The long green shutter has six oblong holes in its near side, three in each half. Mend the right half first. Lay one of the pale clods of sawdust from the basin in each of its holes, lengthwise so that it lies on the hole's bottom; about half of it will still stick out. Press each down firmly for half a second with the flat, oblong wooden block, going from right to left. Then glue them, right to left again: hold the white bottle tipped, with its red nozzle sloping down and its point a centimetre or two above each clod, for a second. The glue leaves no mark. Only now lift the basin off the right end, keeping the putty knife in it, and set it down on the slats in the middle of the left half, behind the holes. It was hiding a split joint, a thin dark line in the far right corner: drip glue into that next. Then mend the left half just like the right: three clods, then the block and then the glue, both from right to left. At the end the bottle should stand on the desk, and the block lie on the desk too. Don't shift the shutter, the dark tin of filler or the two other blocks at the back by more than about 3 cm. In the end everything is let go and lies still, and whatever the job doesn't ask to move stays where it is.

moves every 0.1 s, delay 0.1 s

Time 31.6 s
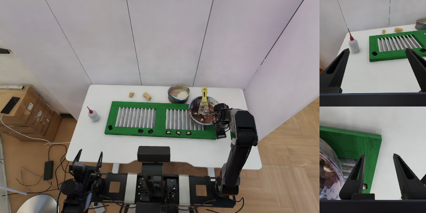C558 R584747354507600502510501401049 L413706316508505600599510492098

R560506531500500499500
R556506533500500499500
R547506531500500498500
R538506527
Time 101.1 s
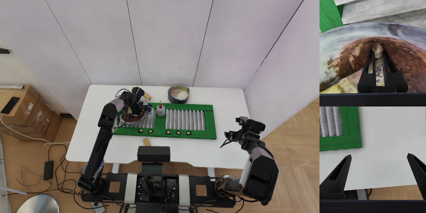C558 R597721343508582557599500486097 L462756397515598516476519405014

L495450496
L494435497
L482437493501506500500
L471444489500512501500
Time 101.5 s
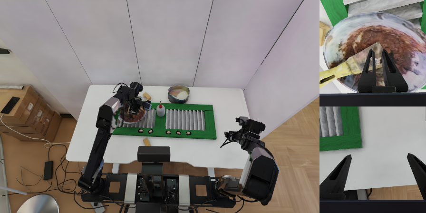C558 R597721343508582557599500486097 L461738393515598513472517405014

L451468483498518502500
L441487479497524503500
L435507473494523504500
L439518473494523504500
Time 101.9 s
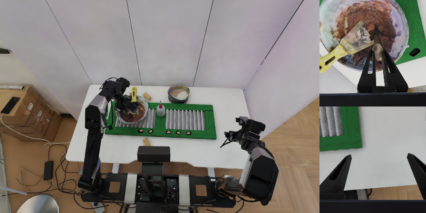C558 R597721343508582557599500486097 L444728385514599506442513420014

L443529474494522504500
L446535475494520504500
L452539478495517503500
L457541480496515503500
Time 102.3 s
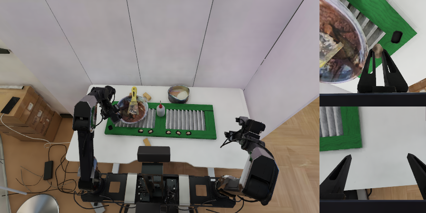C558 R597721343508582557599500486097 L423740377508600495417504444014

L472538487497509502500
L485536492498502501500
L493528496
L496520497
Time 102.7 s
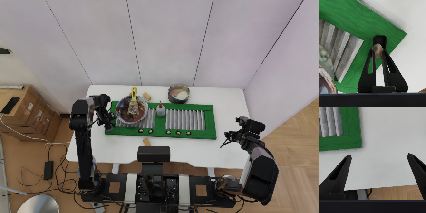C558 R597721343508582557599500486097 L414754373505600492411501454014

L497510499
L497503500
L497500500
L497500500
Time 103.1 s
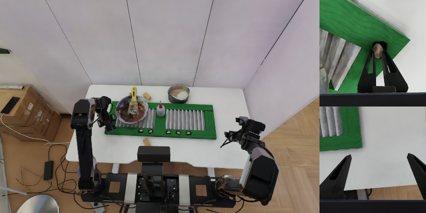C558 R597721343508582557599500486097 L414758372505599491411500455014

L497500500
L497500500
L497500500
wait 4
L500500500500500500514
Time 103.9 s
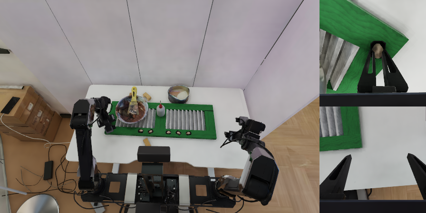C558 R597721343508582557599500486097 L413758372505599491411500454014

L500500500500500500514
L500500500500500500509
hold
L501486499
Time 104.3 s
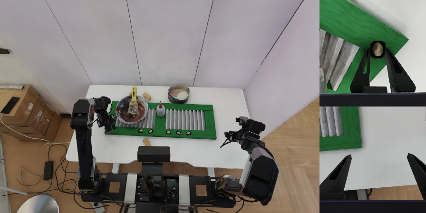C558 R597721343508582557599500486097 L413758372505599491411500454027

L502473499
L515471491501500500523
L528477483503500500523
L545489472502502501512
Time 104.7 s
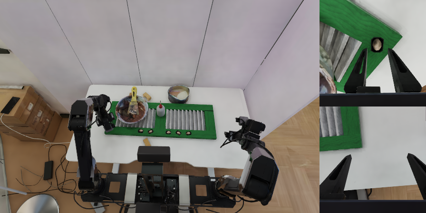C558 R597721343508582557599500486097 L414751371505600491412500453037

L553498468502502501500
L559501467502502501500
L559501469502502501500
L561501473503503501500
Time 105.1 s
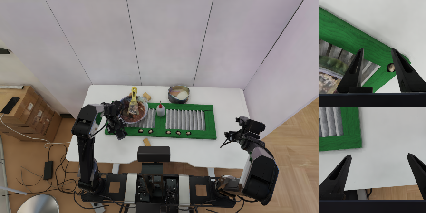C558 R597721343508582557599500486097 L432749359503600494413500451049

L562502476503503501500
L561502481502503501500
L558502485502503501500
L549502489502503501500
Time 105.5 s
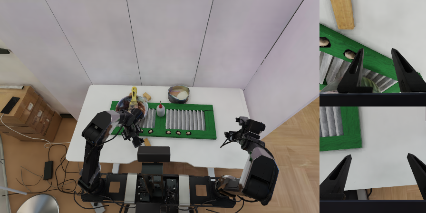C558 R597721343508582557599500486097 L458750350502600498413501452049

L541502491
L529501494
L521501496500501501500
L511501497
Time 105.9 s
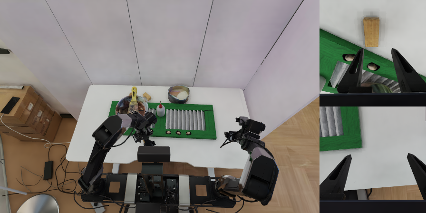C558 R597721343508582557599500486097 L472750347501600500412501453049

L505501498
L501501498
L501500498
L501500498
hold
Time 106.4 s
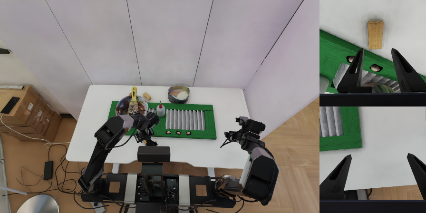C558 R597721343508582557599500486097 L474750347501600500411501454049

hold
hold
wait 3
L501511500
L502522500
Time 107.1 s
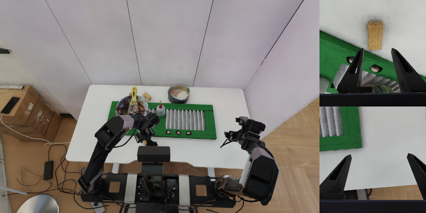C558 R597721343508582557599500486097 L474751346500600500411500454049

L501529499
L500530498
L499523498
L499517498
